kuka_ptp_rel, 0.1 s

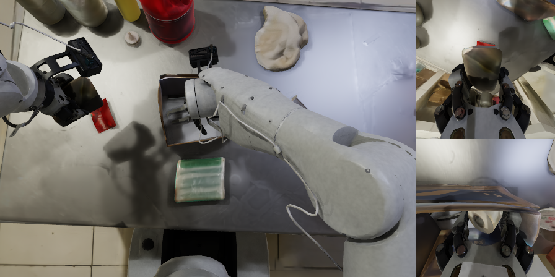R joints -158 97 123 -71 71 35 28, 484 -37 51, 23 -7 -97, 18 -98 11, 72. L joints 121 67 -96 -99 -27 -29 -26, 434 282 203, 10 -14 -99, -80 -60 0, 58. Camera 299 2 861, 9 -2 -100, 2 -100 2

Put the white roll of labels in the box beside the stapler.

R: PTP_REL {A1 -0.28, A2 0.00, A3 -0.02, A4 0.26, A5 -0.07, A6 -0.05, A7 -0.13}
R: GRIP(30.2)
L: GRIP(18.0)
